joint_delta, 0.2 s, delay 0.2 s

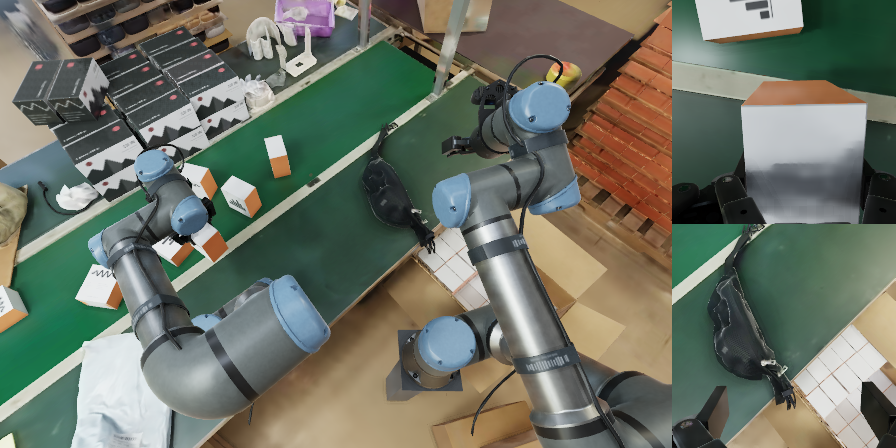R joints -72 -55 -111 -77 83 15, 379 -330 430, 47 2 -88, 2 -100 -1, 88. L joints -51 -64 -133 -73 90 -15, 305 361 176, 0 1 -100, 80 -60 0, 63. Camera -190 -45 1094, 50 2 -87, 1 -100 -2

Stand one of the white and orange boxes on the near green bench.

L382519508472500419459
